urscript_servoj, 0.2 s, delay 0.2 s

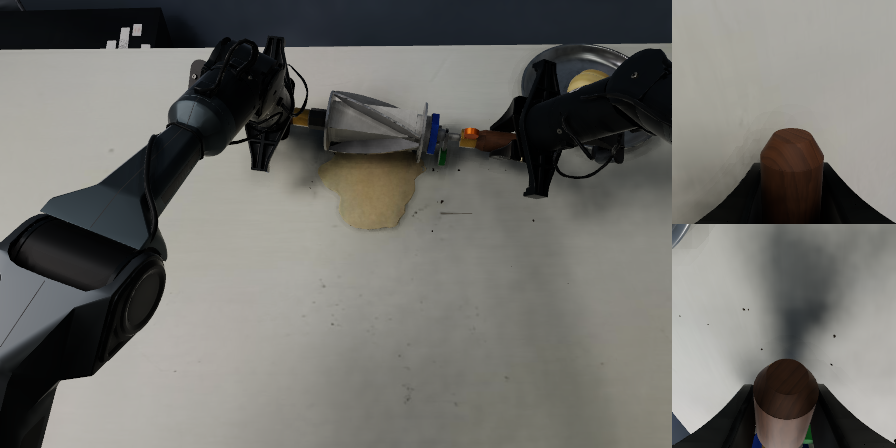R joints 12 131 -94 38 39 70, 522 -199 45, 39 38 -84, -92 13 -37, 28. L joints -14 146 -126 10 45 -109, 579 97 37, 51 -5 -86, 85 -15 51, 27. Camera 66 22 640, 49 -1 -87, -1 -100 0
servoj([0.2059, 2.2948, -1.6325, 0.6551, 0.6755, 1.2159]) # right
rq_move(184) # right
servoj([-0.2433, 2.5527, -2.1917, 0.1819, 0.7815, -1.9004]) # left
rq_move(186) # left

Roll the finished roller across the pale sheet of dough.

servoj([0.2084, 2.3185, -1.6682, 0.6455, 0.6501, 1.2107]) # right
rq_move(255) # right
servoj([-0.2412, 2.6037, -2.2524, 0.1866, 0.7802, -1.9087]) # left
rq_move(255) # left
